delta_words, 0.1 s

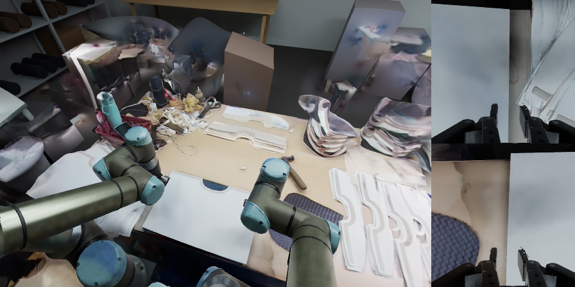R 166 777 355, 1 100 2, -94 0 33, 30. L -249 779 491, 0 100 2, -96 0 28, 31. Camera 866, 0 72 69, 100 0 0

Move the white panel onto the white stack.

R left 5 down 37 near 1 tipnear 1 cw 1 open 1 L down 35 near 2 tipnear 1 close 1
